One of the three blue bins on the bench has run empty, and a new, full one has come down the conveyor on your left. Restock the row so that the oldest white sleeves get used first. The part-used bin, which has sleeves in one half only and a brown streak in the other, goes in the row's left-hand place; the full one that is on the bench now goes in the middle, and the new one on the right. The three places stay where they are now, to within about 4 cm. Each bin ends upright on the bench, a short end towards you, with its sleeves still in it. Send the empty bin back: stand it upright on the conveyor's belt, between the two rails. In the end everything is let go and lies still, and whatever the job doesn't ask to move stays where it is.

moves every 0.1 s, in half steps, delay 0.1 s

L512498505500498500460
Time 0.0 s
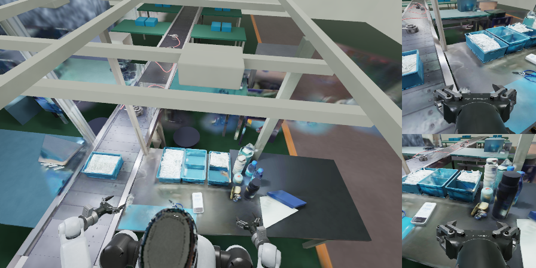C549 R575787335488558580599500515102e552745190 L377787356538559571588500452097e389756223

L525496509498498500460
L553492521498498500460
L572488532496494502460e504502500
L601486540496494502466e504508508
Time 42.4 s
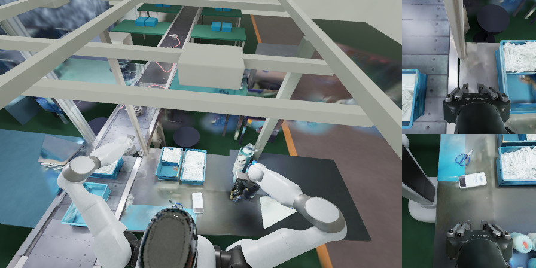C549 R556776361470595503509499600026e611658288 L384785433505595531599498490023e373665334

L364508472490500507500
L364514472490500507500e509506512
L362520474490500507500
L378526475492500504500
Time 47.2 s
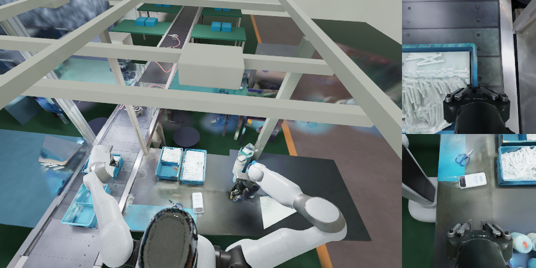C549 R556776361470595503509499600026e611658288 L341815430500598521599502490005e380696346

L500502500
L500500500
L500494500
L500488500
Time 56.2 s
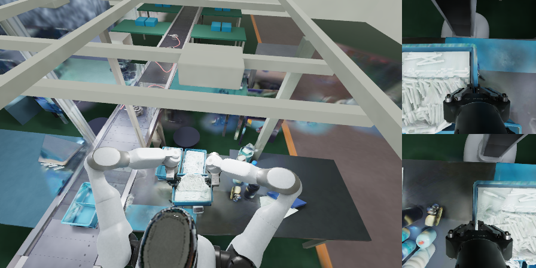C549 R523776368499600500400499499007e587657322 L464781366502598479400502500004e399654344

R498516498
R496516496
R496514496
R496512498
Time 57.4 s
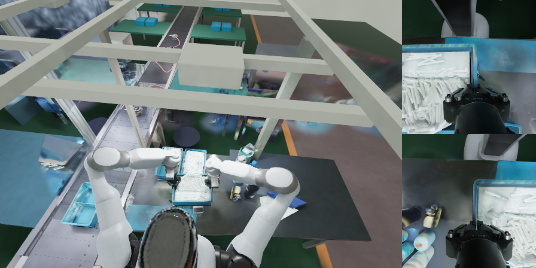C549 R523780369500600501400500499004e587661324 L464781366501598479400502500005e399654344

R496502496
R496502496
R496502496
R496502496
R496502496
R496502496
R496502496
R496502496 L502500500500500500514
R496502496 L502500500500500500506
R492500496
R486492501 L488508499
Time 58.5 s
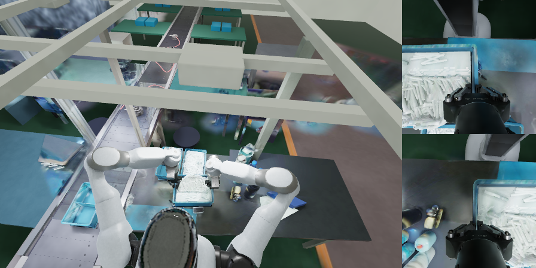C549 R524782368501600500400501499004e588661324 L466780366503598479400503500012e399654344

R488492501 L488508499
R488492501 L488508499
R488492501 L488502499
R488492503 L488494501
R488494503 L488476507
R490494503 L491464511e479500491
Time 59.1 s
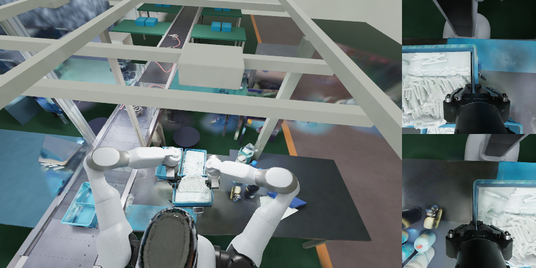C549 R524781368501600500400501499004e587661324 L465776366503598479400503500012e397653342

R492494502 L491444517502498502512e471502488
R492494502 L489432517500498502512
R498496502500504502497 L471432516500500502540
R506496504500508502497 L449444511502500506538
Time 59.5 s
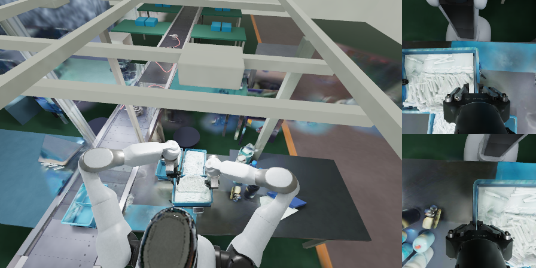C549 R522781368500600500400500499004e588661324 L466762369505598479400505500032e391651338

R519498509500516500497 L417466493500500506527e432506464
R529500510500524500497 L397482478500502506510e413520455
R537498518502534498497 L390502470498500506500
R543496519502540498497 L398510468498500506500
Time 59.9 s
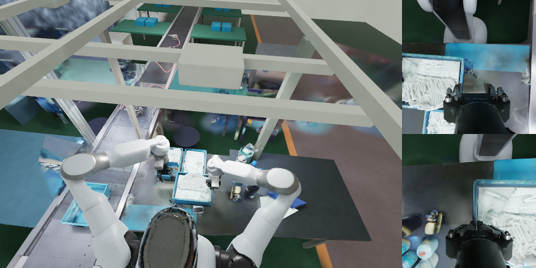C549 R526782368499600499401499516004e590662322 L450755367505598480400505499059e379652330

R543496521502542500497 L418514475498500508500
R545494521502544500497 L441512481498502506500
R541494524502546498497 L463512488498502506500
R538494526502546498497 L474514494498500508500
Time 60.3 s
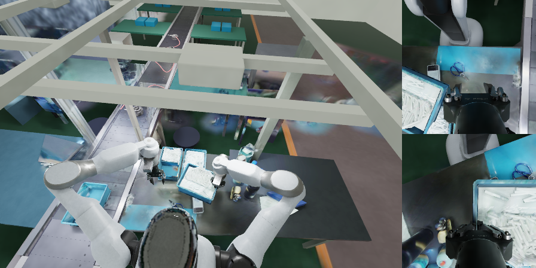C549 R534782371499600499411500546004e593662320 L441755364505598480400506500059e371654324

R532494528502546498497 L482512495498500508500e512482499
R532494530502546498497 L480512495498500506500e512480497
R526496533502544500497 L480512495498500506500
R526498531502544500497 L480512495498500506500
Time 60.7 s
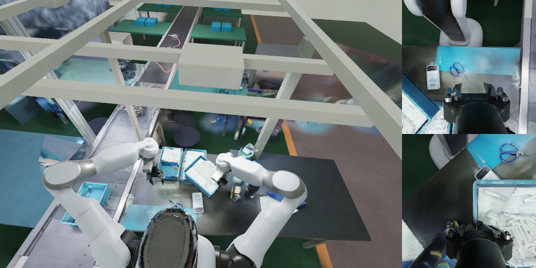C549 R538782376499600500430499572004e593663320 L440755364505598480400505499059e372652323

R522498533502546498497 L482512497498500506500
R520498537500546498497 L482512497498500506500
R515496543502544500497 L482512497498500506500
R513494549502544500497 L482512497498500506500e508490500
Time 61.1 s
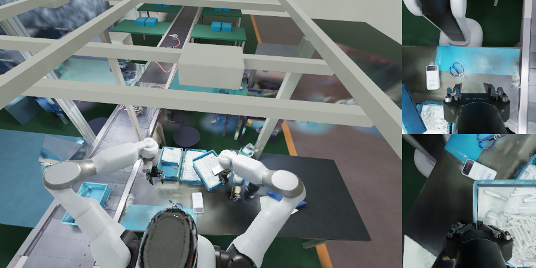C549 R542782381500600499458500591004e593665321 L440755364505598480400505499059e372651323

R511494553502544500497 L482512497498500506500e510488499
R509496556502544498497 L488506499
R509500556502542498497 L488506499
R507506554502538500497 L488508499
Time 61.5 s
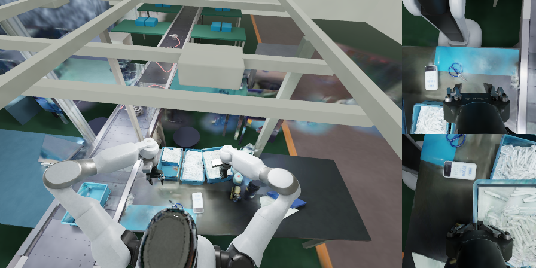C549 R543782390500600499488501599004e590668325 L440756363504598479400504499059e373650323

R507520548502532500497 L488508499
R506532542502526500497 L488508499
R506550528502516500497 L490508499
R505562520502508498497e481526521 L490506497
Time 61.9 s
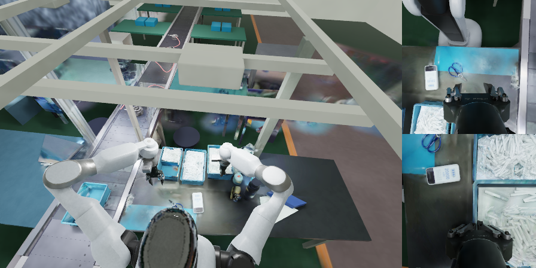C549 R544790397500600500507500600004e587674330 L439756363504598479400504499059e373650323

R505572510e479526523 L492504496
R506578506 L492504498
R510576503 L492504498
R508570504 L492504498
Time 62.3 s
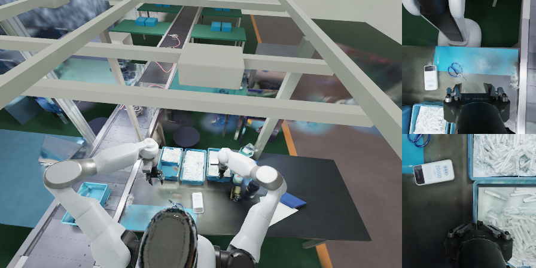C549 R543805398500600500508500600004e584681334 L439756363504598479400504499059e373650323

R506554508 L492504498
R508542508e483512513 L492504498
R509526510e483498509 L494504498
R510514507 L496502498
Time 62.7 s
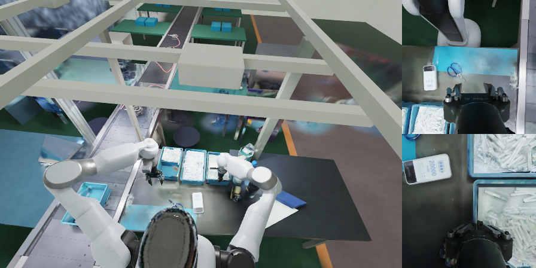C549 R543815398500600500508500600004e582686336 L439757363503598479400503499059e373650323

R510504505
R508502504
R508502504
R508502504
R508502504
R508502502
R508502502
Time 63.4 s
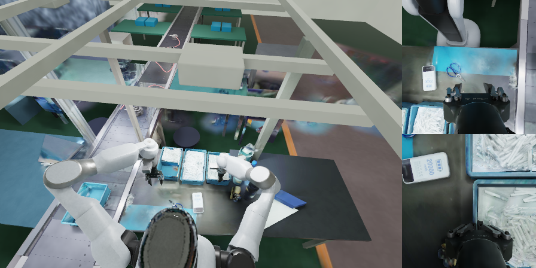C549 R543815399500600500508500600004e581686337 L438757363502598479400502500059e373650323

R508500502
R508500502
R508502502
R508502500
R506500500
R506500500
R506500500
R506500500
R506500500
R506500500
R506500500
R506500500
R504500500
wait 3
R502500502500500500514
R502500502500500500508
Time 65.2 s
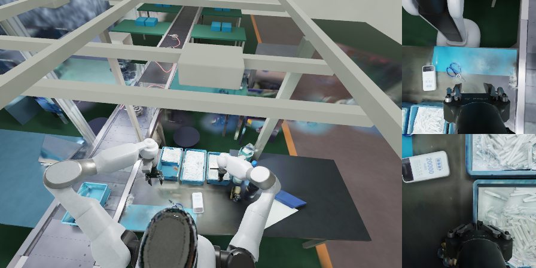C549 R545815399501600501508499600006e581686336 L438757363502598479400502499059e373650323

R498500500500500502505
R494500498
R492500498
R492500496
